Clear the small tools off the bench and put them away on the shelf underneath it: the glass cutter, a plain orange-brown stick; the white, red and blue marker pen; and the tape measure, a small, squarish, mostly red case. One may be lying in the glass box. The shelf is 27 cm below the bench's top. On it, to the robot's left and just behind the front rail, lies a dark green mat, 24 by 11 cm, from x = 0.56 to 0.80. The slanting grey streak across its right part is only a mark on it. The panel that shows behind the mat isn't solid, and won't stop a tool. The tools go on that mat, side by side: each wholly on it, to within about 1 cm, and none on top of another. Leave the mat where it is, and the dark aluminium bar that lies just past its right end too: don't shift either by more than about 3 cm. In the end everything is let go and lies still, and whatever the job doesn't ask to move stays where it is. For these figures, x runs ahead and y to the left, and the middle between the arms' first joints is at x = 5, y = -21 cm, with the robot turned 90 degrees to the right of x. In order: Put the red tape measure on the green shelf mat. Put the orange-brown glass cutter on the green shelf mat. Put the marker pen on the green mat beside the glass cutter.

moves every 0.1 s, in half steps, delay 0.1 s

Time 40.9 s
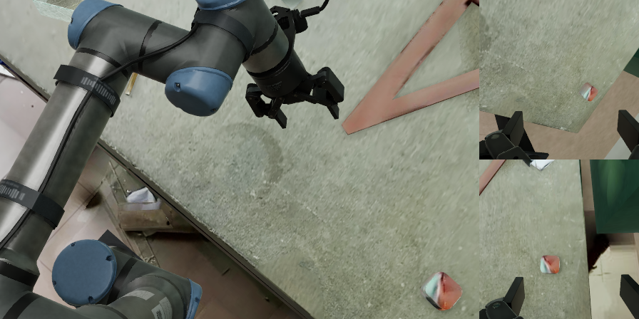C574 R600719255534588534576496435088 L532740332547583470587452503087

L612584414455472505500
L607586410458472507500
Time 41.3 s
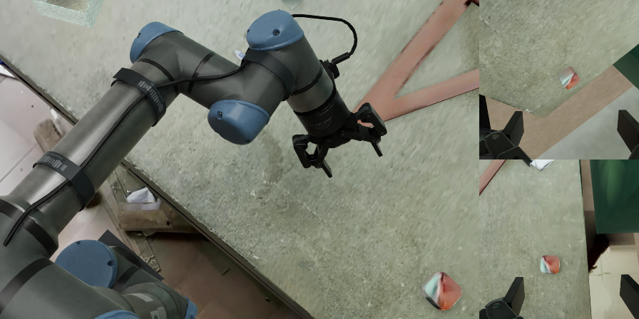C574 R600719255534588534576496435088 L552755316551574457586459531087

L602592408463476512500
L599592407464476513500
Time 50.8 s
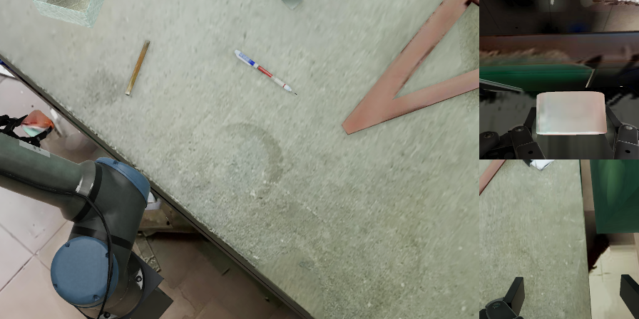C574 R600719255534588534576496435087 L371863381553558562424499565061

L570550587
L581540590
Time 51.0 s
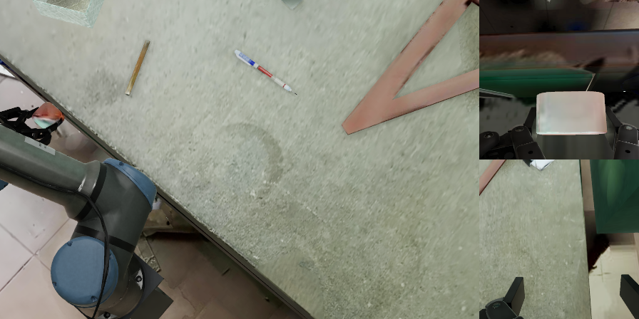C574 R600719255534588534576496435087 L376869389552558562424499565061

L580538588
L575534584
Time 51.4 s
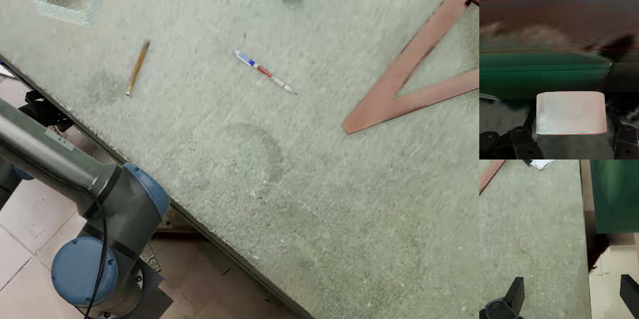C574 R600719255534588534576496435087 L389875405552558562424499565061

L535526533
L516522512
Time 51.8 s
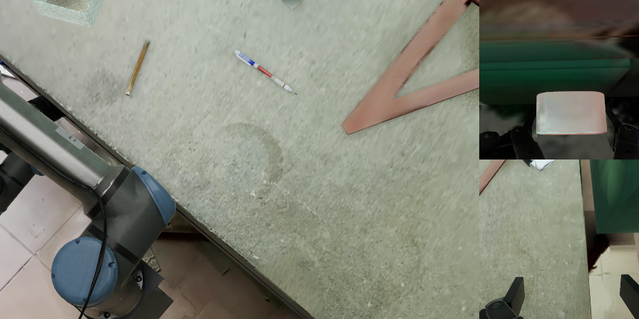C574 R600719255534588534576496435087 L394879411553558562424499565061

L504506500
L504502500
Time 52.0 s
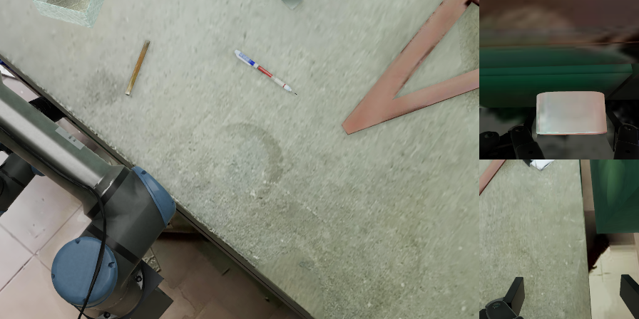C574 R600719255534588534576496435087 L394880411553558562424499565061

L504502500
L504502500
L504502500
hold
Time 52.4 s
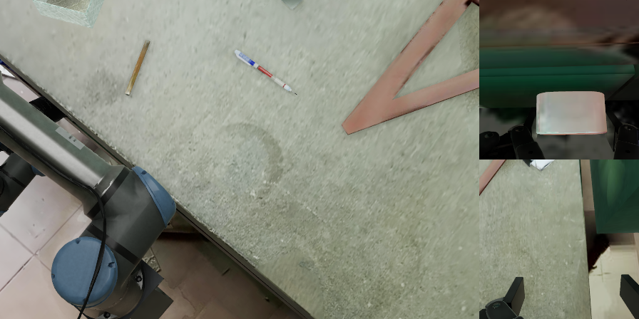C574 R600719255534588534576496435087 L395880411553558562424500565061

hold
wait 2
L500500500500498500517
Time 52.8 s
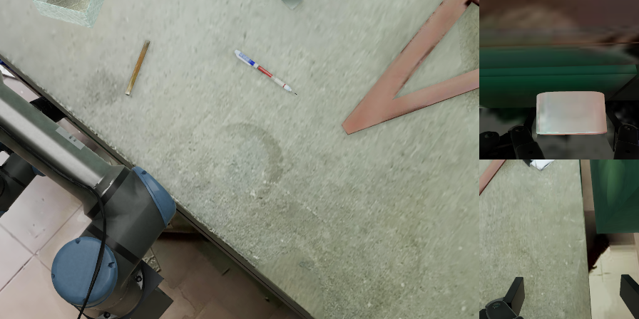C574 R600719255534588534576496435087 L395880411553558562424500565061

L500500500500498500517
L500500500500498500517
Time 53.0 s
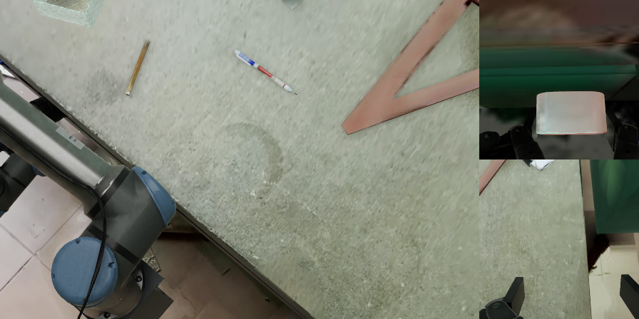C574 R600719255534588534576496435087 L395880411552558563423500564063

L499500498500500500514
L492496491
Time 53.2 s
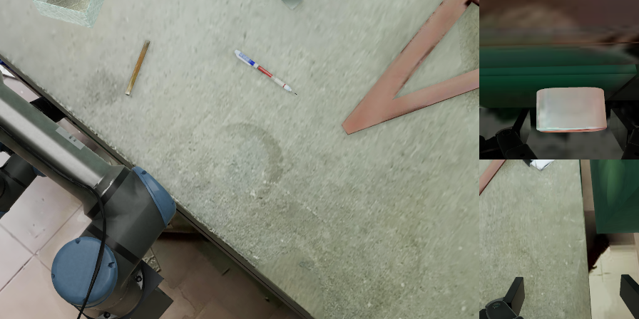C574 R600719255534588534576496435087 L395880411552558563423500564077

L485490481
L465476462500500500506
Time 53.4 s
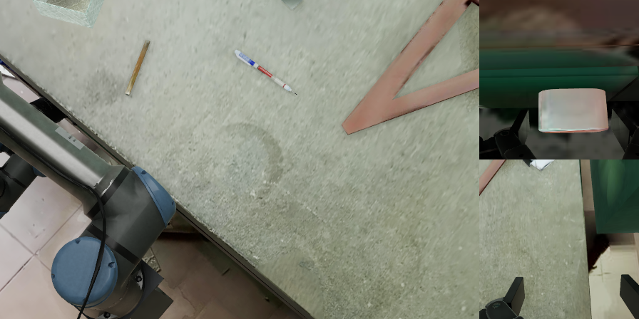C574 R600719255534588534576496435087 L395880410553558563423500564078

L453466449500500500506
L439460433500500500509
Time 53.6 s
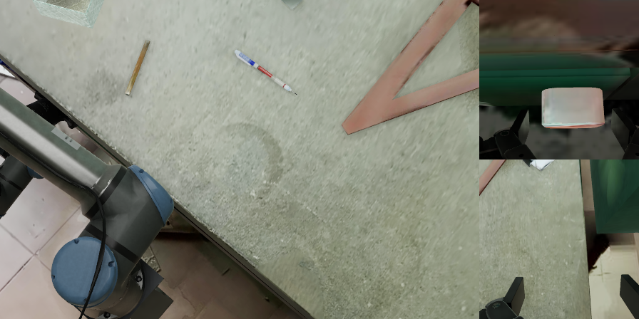C574 R600719255534588534576496435087 L392878406553557562424500564081

L435460429
L420458412
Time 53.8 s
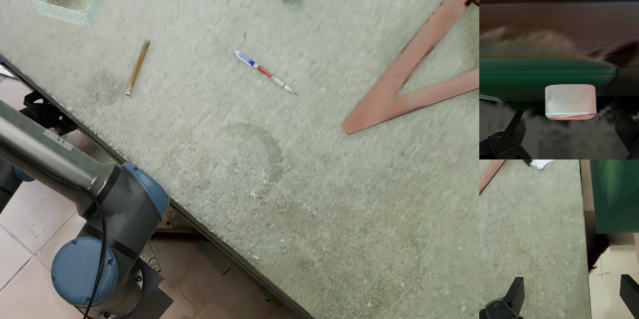C574 R600719255534588534576496435087 L387875400553557562424501565085

L408456398
L419440394499498503500
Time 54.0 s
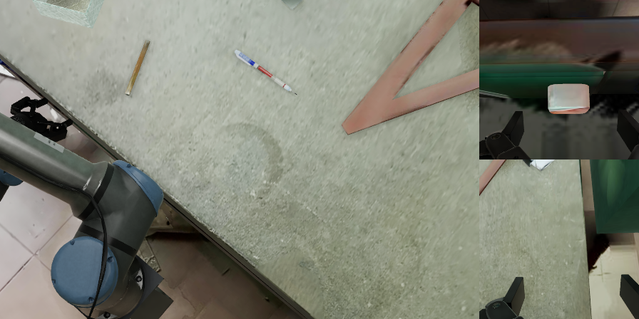C574 R600719255534588534576496435087 L380871392553557562424501565087

L437426400497498504500
L475396415491496505495
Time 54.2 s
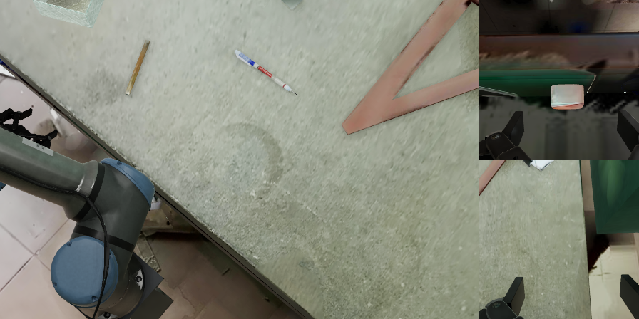C574 R600719255534588534576496435087 L373866382553558562423501564087

L499378425488496507495
L528360440485496506492
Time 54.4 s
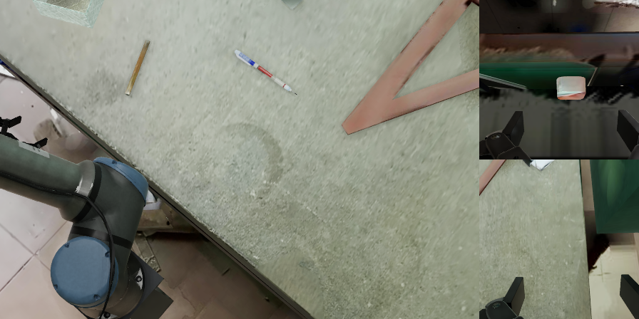C574 R600719255534588534576496435087 L371856375551560561423501563085

L539358448484496509500
L548356455483494507493
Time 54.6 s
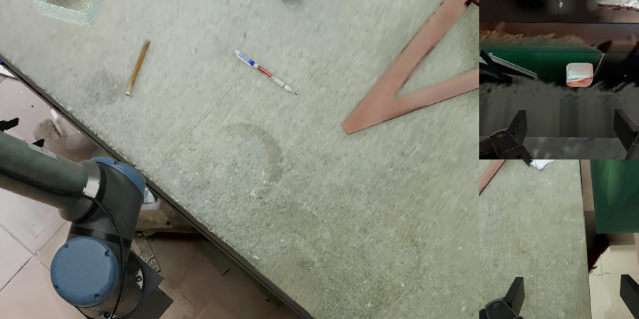C574 R600719255534588534576496435087 L374844369550564559422503563081

L548356455484494509500
L549354456483494507492
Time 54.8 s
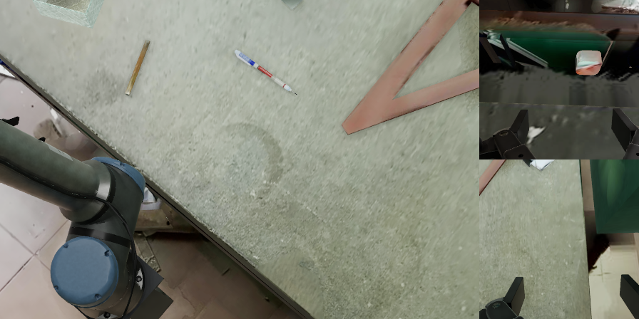C574 R600719255534588534576496435087 L379831365547568556421504561077

L552356457484494509500
L562364472478492510492
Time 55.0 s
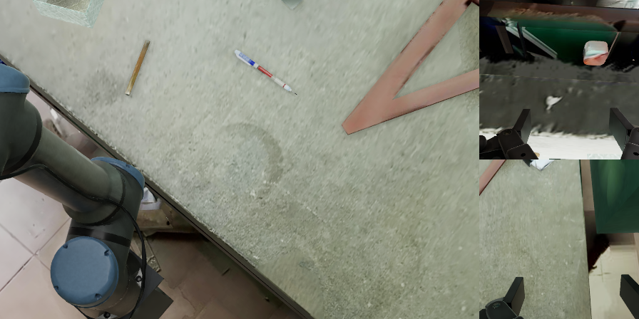C574 R600719255534588534576496435087 L383818361545571554420505560073

L572370485476492514500
L584402515471490514487
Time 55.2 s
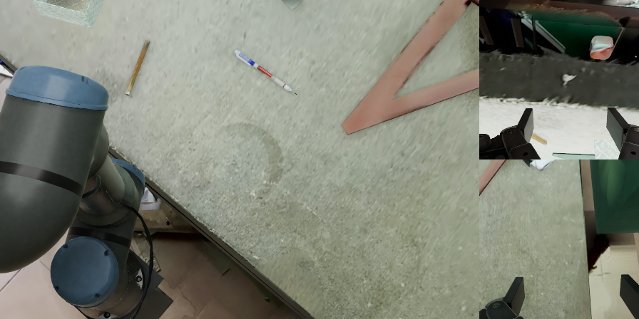C574 R600719255534588534576496435087 L389805359541576550418507557069

L586426534470488517491
L593466567467486519482
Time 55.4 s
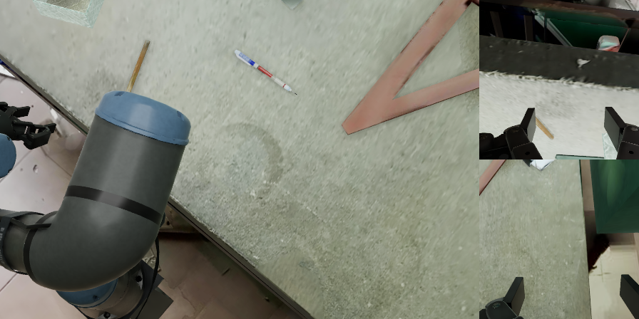C574 R600719255534588534576496435087 L397797360537582544416508554063

L598484587464484522490
L605500604463484523487
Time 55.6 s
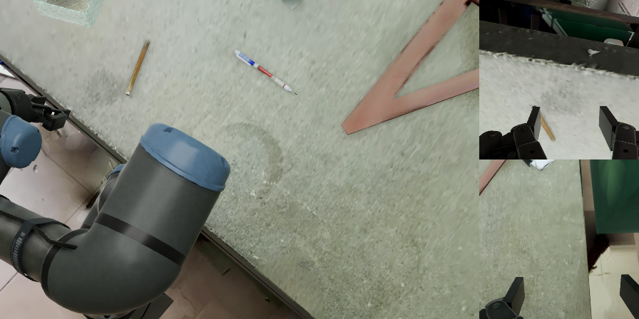C574 R600719255534588534576496435087 L405794366530588536414509550054

L608500606463482523495
L608500606464482525500
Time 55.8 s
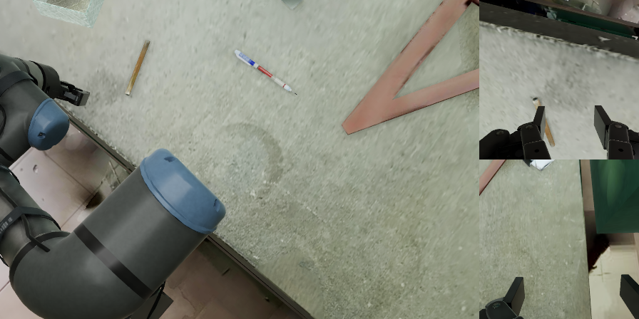C574 R600719255534588534576496435087 L415794375522594526411508544047

L611502607466482526500
L595502596470484524500
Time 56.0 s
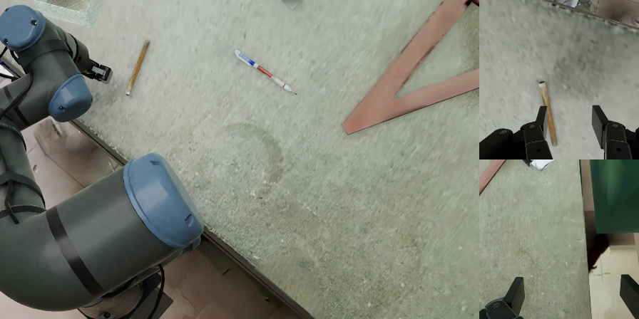C574 R600719255534588534576496435087 L425794385513598516408506538045

L583502582474486519500
L554500555483490514500
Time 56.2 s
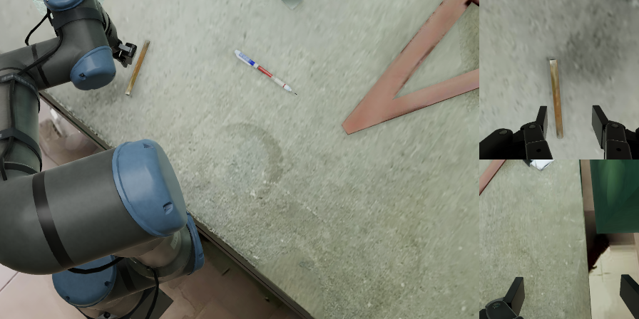C574 R600719255534588534576496435087 L434795393505600507406503534045

L537500537489494509500
L514498517496496505500
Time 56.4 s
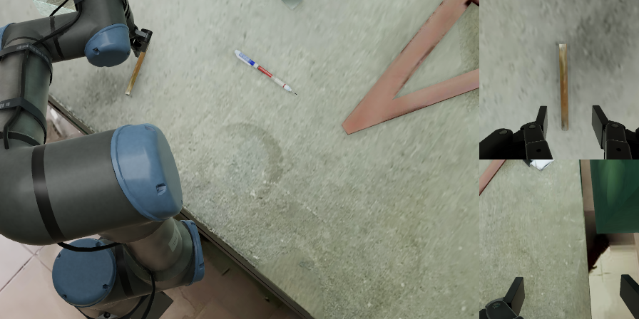C574 R600719255534588534576496435087 L439795398501600501405501531045

L505498509
hold
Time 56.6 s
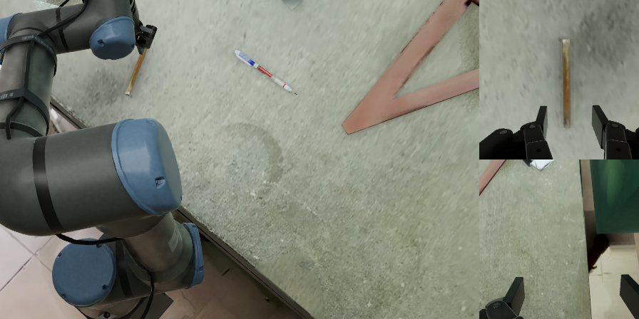C574 R600719255534588534576496435087 L440795399500600499405500530045

hold
hold
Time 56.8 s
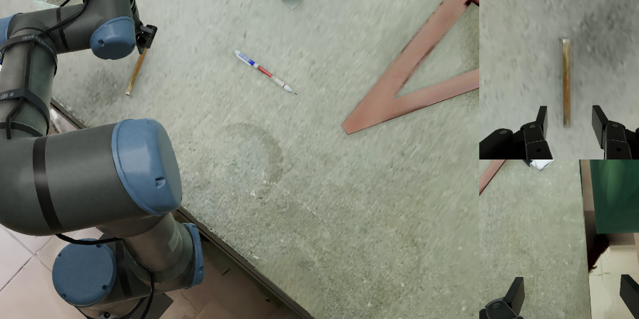C574 R600719255534588534576496435087 L440795399500600500405500530045

hold
L500510500
L499524498
L500552496
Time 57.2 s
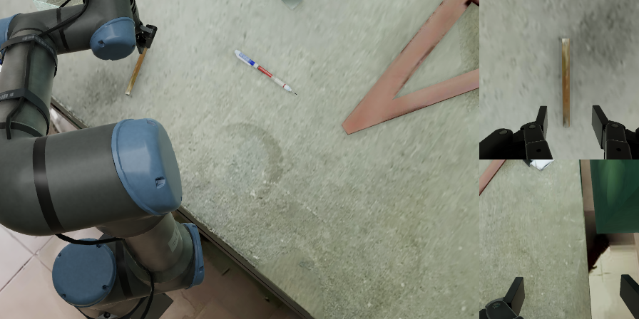C574 R600719255534588534576496435087 L440796399500600500404500530045

L499572494
L499576494
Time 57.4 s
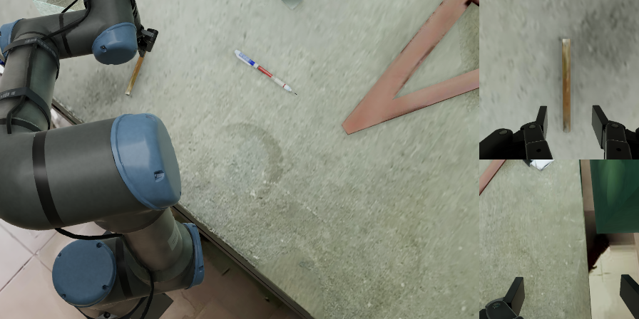C574 R600719255534588534576496435087 L440800399500600500404499530045

L498564497
L499556498
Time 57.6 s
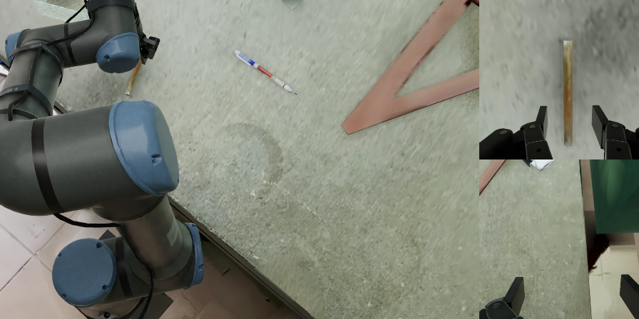C574 R600719255534588534576496435087 L440807398499600500404499530045

L499556498
L499548498
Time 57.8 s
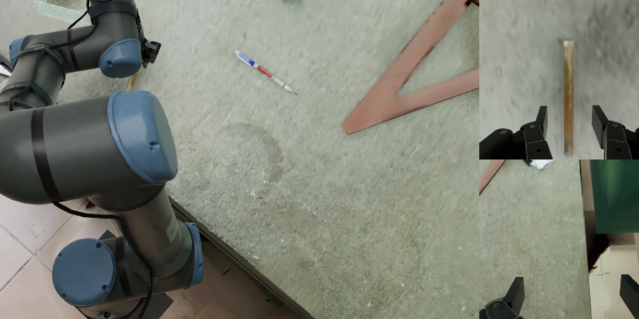C574 R600719255534588534576496435087 L440812398499600500404499530045

L498540501
L498522501500500500460
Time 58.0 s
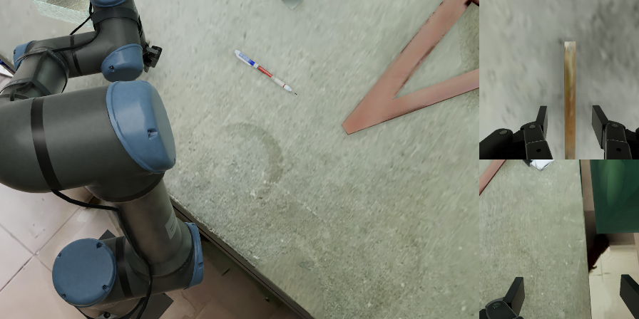C574 R600719255534588534576496435087 L440816398499600500404499530045

L500512500500500500460
L499502498500500500460
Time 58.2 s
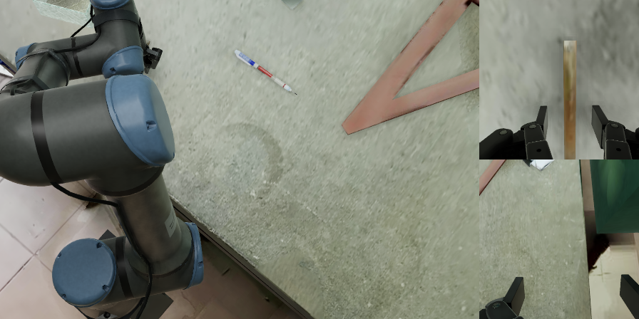C574 R600719255534588534576496435087 L440818398499600500404499530037

L500502500500500500470
L500502500500500500485
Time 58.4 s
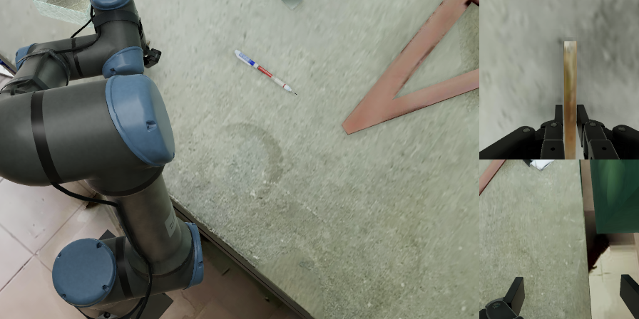C574 R600719255534588534576496435087 L440818398499600500404499530014

L500500500500500500488
L500492500500500500488
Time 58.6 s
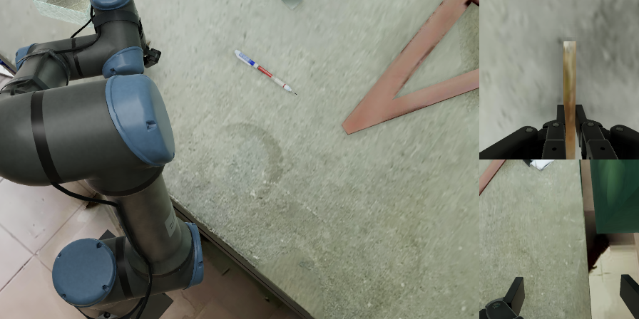C574 R600719255534588534576496435087 L440818398499600500404499530012

L500482500500500500488
L500454500
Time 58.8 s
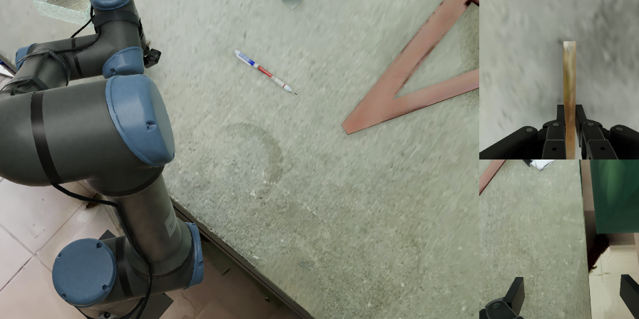C574 R600719255534588534576496435087 L440818398499600500404500530012

L499432503
L499418503
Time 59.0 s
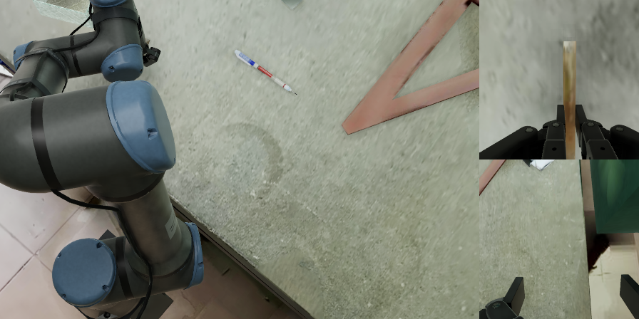C574 R600719255534588534576496435087 L440814398500600500404500530012

L499420503
L499438503
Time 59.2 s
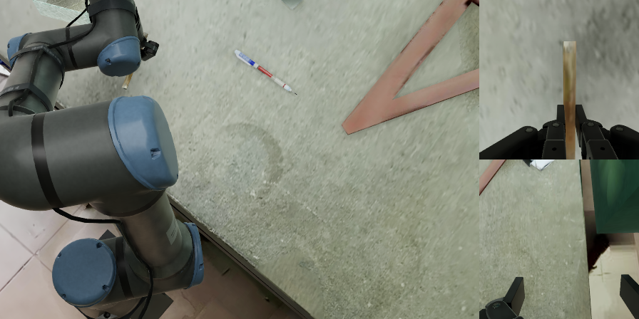C574 R600719255534588534576496435087 L440807398500600500404500530012

L499456503
L499480503
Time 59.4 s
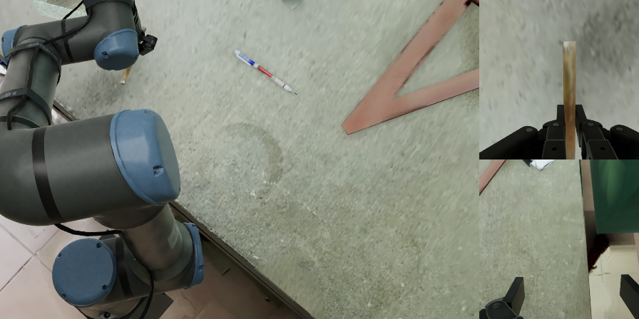C574 R600719255534588534576496435087 L440801398500600500404500530012

L499490503
L499498503
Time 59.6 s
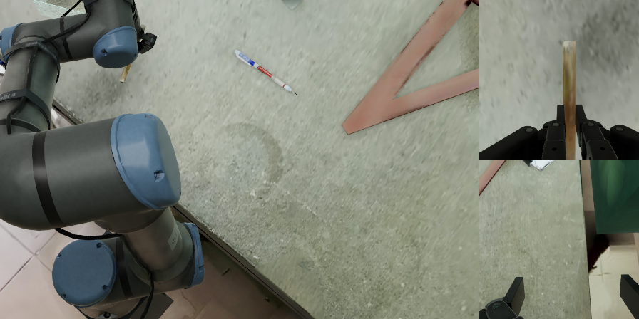C574 R600719255534588534576496435087 L440800398500600500404500530012

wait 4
L490496494503496496490
L483496487503490494490
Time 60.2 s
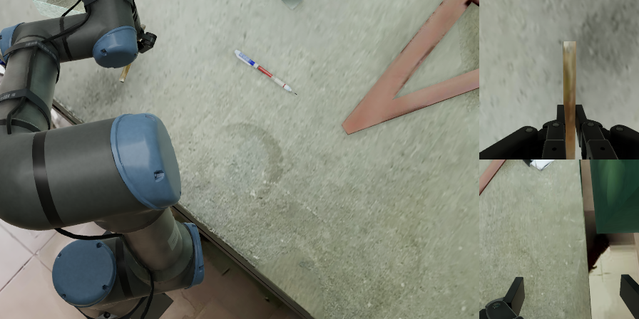C574 R600719255534588534576496435087 L440799398500600500404500529012

L459494464510474485490
L444494449515464478490
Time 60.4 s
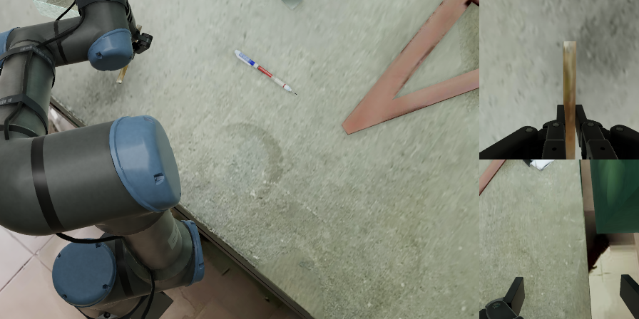C574 R600719255534588534576496435087 L438799397502600502403502526012

L416490424521448468490
L403488414524440461490
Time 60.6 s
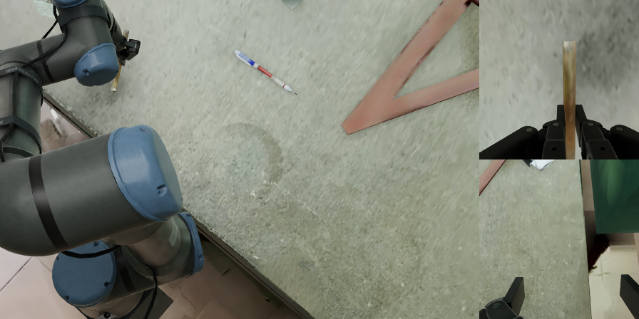C574 R600719255534588534576496435087 L432798392509599508401508513012

L391486405524434457490
L390486406522434453490
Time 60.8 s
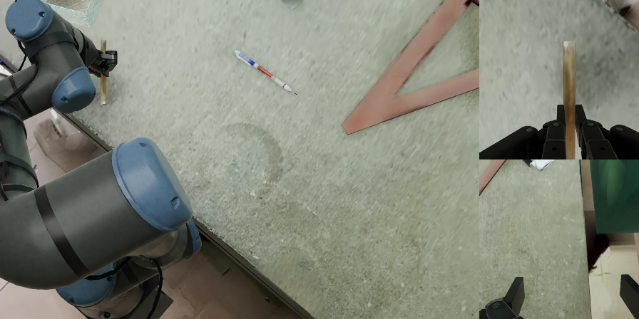C574 R600719255534588534576496435087 L422797384519597518402520495012

L391486405517436449490
L391486405515438446490
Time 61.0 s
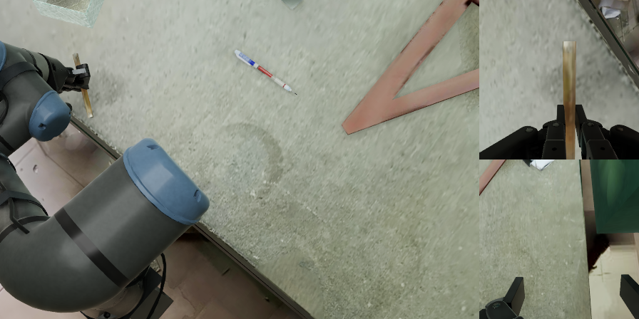C574 R600719255534588534576496435087 L412796375528591529409535477012

L402504415513446449490
L413522427510454453490
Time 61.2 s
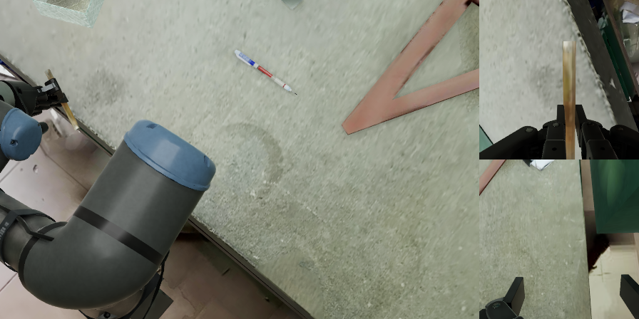C574 R600719255534588534576496435087 L402795367537584539422551463012

L436568447508464461490
L447600459508472466490
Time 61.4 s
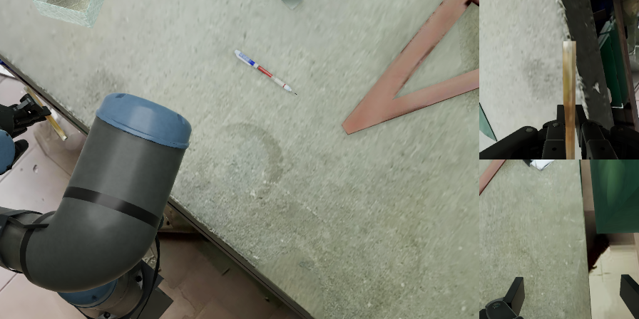C574 R600719255534588534576496435087 L394797360542578547436562455012

L469638478507482475490
L480650488506488483490
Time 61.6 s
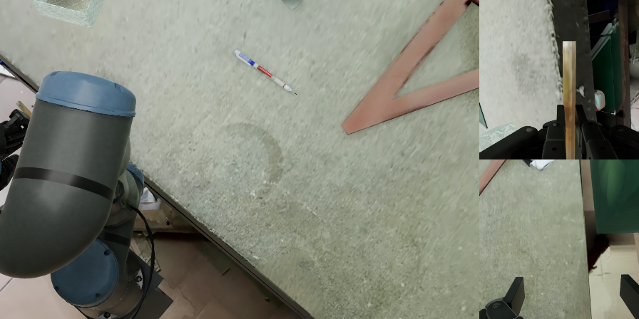C574 R600719255534588534576496435087 L390807357545572553446569452012

L496658500505494488490
L497656502504496491490
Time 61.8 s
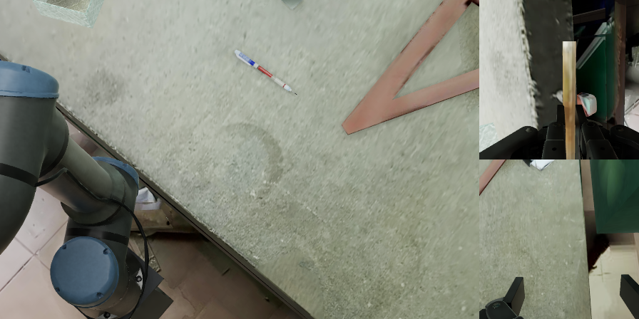C574 R600719255534588534576496435087 L388821356547569555451572451012

L500658504504496491490
L500658504504496491490
